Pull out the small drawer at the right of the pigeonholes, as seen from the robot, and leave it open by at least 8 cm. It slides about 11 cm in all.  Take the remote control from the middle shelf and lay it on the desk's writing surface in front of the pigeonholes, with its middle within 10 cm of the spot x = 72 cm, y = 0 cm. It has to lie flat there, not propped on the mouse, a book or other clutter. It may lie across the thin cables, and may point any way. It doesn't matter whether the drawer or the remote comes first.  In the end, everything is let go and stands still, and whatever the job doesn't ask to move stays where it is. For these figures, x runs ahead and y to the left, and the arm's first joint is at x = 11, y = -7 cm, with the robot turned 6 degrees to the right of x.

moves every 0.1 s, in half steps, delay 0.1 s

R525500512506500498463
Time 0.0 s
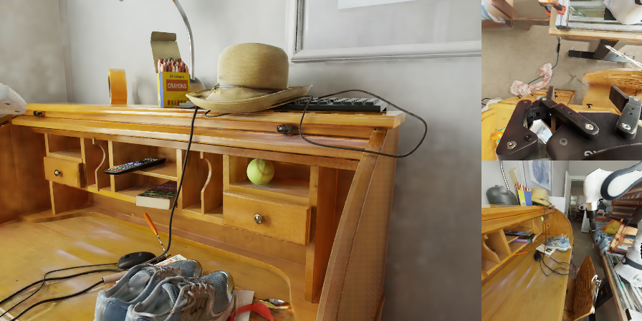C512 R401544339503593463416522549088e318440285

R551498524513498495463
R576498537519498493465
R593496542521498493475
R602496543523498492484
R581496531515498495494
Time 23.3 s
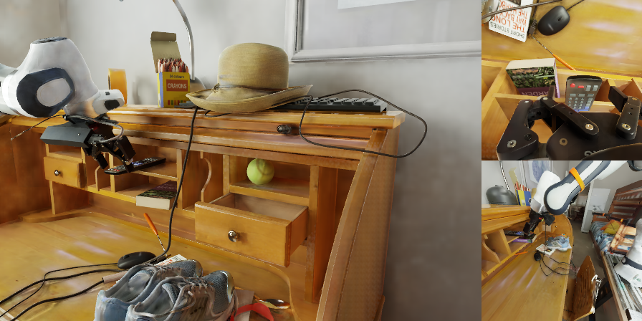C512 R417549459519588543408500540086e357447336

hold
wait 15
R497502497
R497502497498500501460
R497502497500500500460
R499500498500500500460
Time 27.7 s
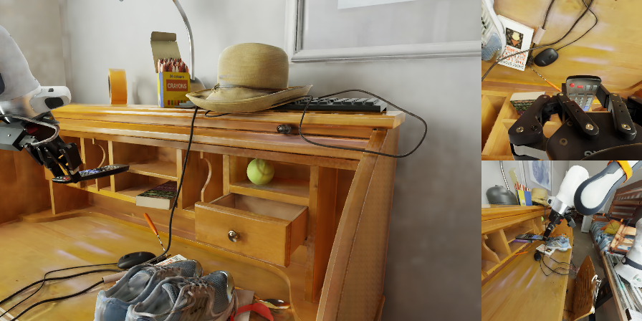C512 R395549432517590541408499539051e339438316

R447544464506494498490
R453560476505494496490
R466572495505494496490
R476580510506496498490
R483588525506496498490
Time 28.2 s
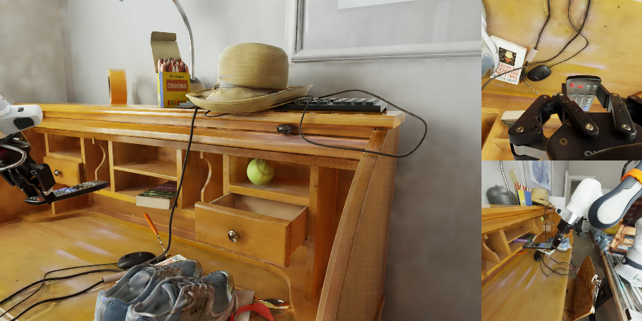C512 R385559424516590541407500537051e336437315

R492566530506498500490
R493570534506498500490
R492574537506498500490
R489584540506498498490
R494566536
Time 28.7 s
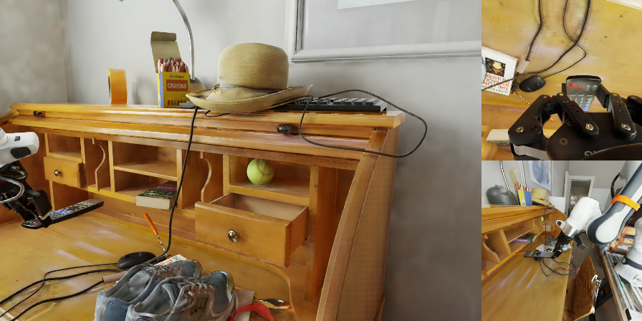C512 R382574424515590542406500535051e343440325

R496572537
R501576540
R504586541506500498490
R507568538
R511572537
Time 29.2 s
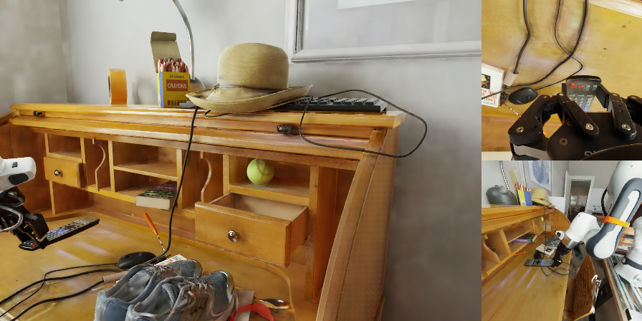C512 R378587425515590542406500534051e348446338

R509568537
R509566537506500498490
R508554535
R507548533
R509540533506500498490
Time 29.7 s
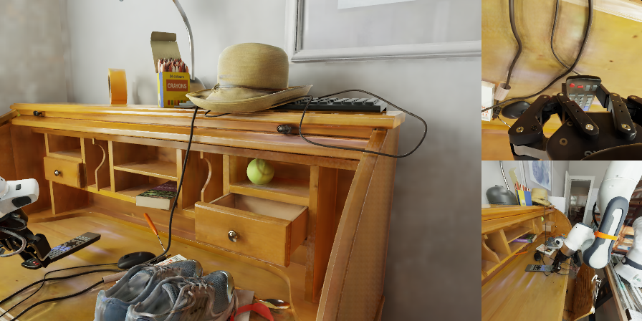C512 R378598426515590542406500534051e352452347

R509534531506500498490
R511530530506500498490
R510526528506500498490
R512524528506500498490
R511524526506500498490
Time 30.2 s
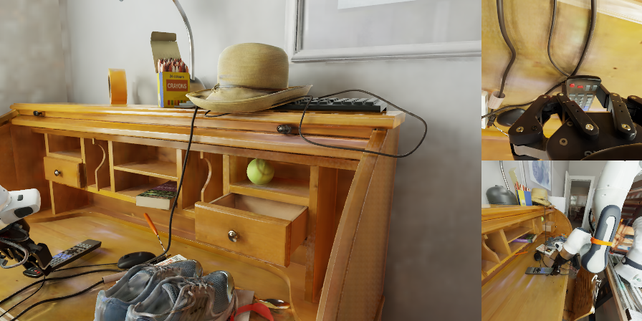C512 R377604427514590542406499534051e355457352

R511524526506500498490
R513522525
R513516525
R513510525
R514506523506502498490
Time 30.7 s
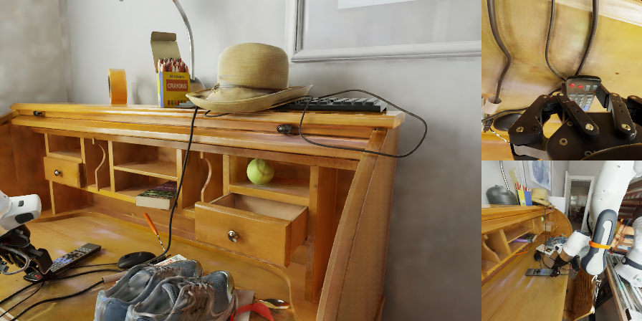C512 R377607427514590542406499533051e356460355

R514504523
R514504521
R513506519
R508506512
R506504506
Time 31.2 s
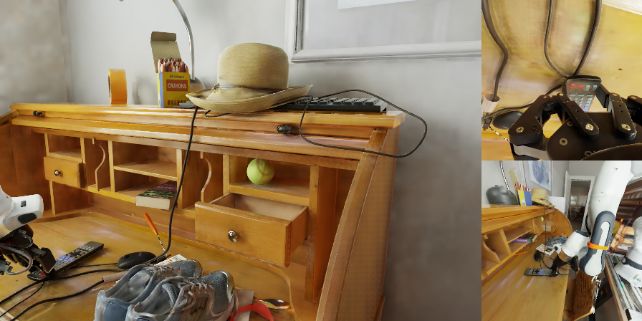C512 R378608430515589544406499534051e357461356

R504502501
hold
R501498497
R501498496
hold
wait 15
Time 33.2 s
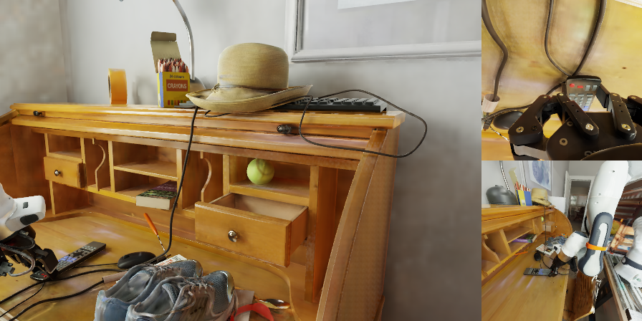C512 R379608430516588544406499534051e357462357

R498498501500498500524
R498498501500498500524
R497480497500500500524
R495460491500500500517
R491432480498500501509
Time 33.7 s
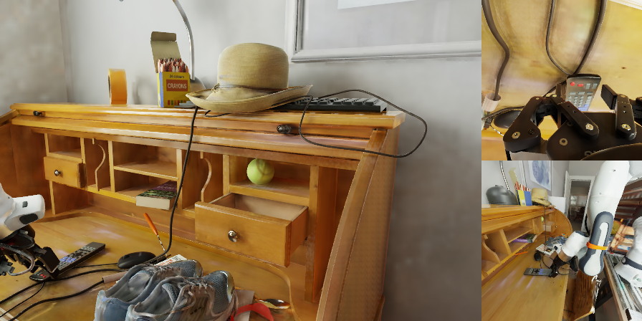C512 R379607430516588544406500534071e357460355

R488410470
R484402467
R484402465
R484432472
R486460479
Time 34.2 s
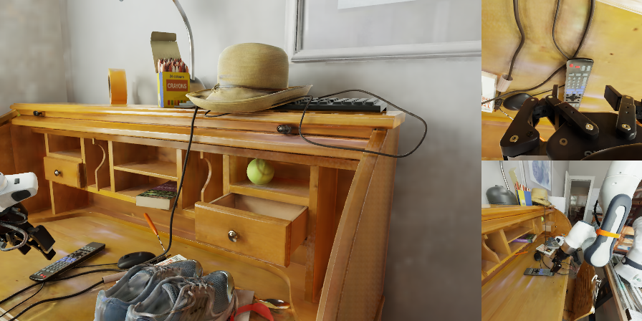C512 R378593427516588545405501532075e352451345

R490486489
R492500496499504504500
R492506503499504504500
R493504505499504504500
R494504506
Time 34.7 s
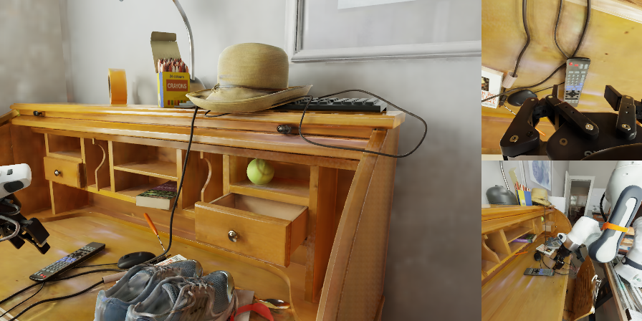C512 R377589424516588544405501532075e349447339

R496502508
R500502506
R503500508
R503500508
R502500506
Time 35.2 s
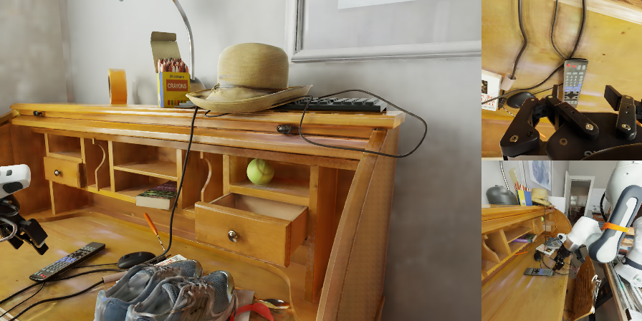C512 R377589424515589544406500533075e349447339

R501502504
hold
hold
hold
hold
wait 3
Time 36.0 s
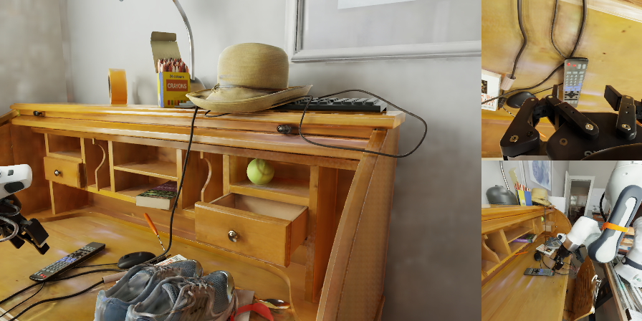C512 R377589425515589543406499534075e349447339

hold
hold
hold
hold
hold
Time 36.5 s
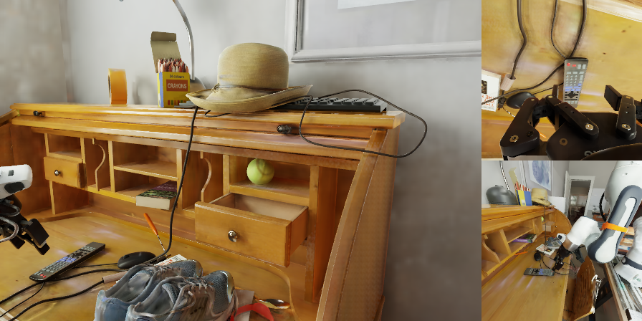C512 R377589425515589543406499534075e349447340

hold
hold
hold
hold
hold
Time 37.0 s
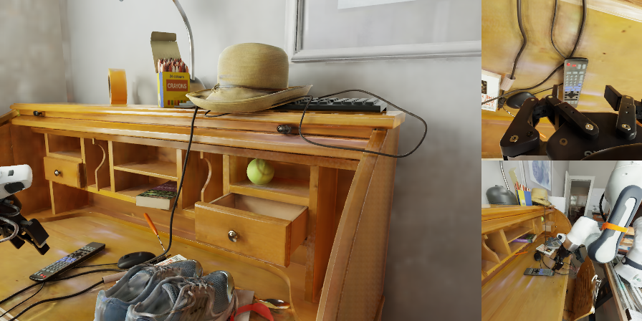C512 R377589425515589543406499534075e349447340

hold
hold
hold
hold
hold
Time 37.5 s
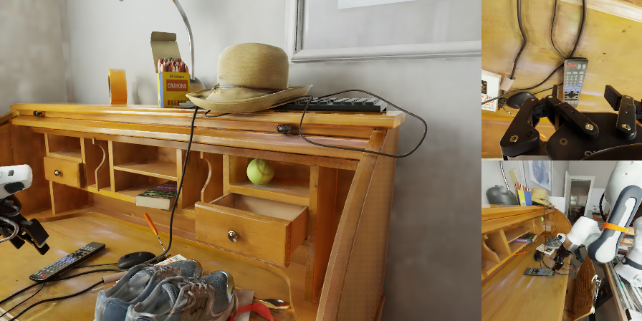C512 R377589425515589543406499534075e349447340

done
